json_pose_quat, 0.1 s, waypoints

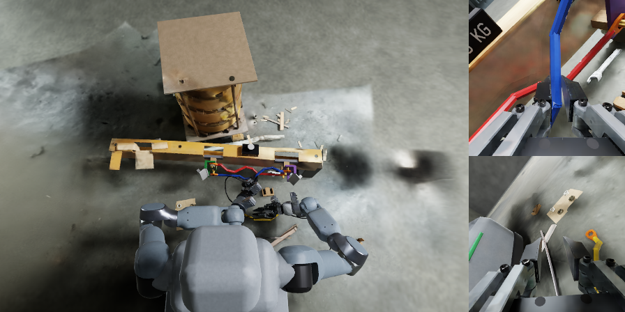R 250 -152 177, -6 95 -29, 74 -16 -66, 28. L 428 -159 282, 79 -42 -45, -61 -65 -46, 12. Camera 57 -22 1546, 36 -2 -93, -2 -100 1
{"right": {"position": [0.250, -0.152, 0.177], "rotation": [0.553, -0.728, -0.341, -0.220], "gripper": 0.028}, "left": {"position": [0.428, -0.159, 0.282], "rotation": [0.013, -0.742, 0.420, -0.523], "gripper": 0.012}}

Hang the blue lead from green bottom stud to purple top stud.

{"right": {"position": [0.250, -0.152, 0.176], "rotation": [0.550, -0.729, -0.342, -0.221], "gripper": 0.027}, "left": {"position": [0.430, -0.160, 0.279], "rotation": [0.014, -0.741, 0.420, -0.524], "gripper": 0.000}}
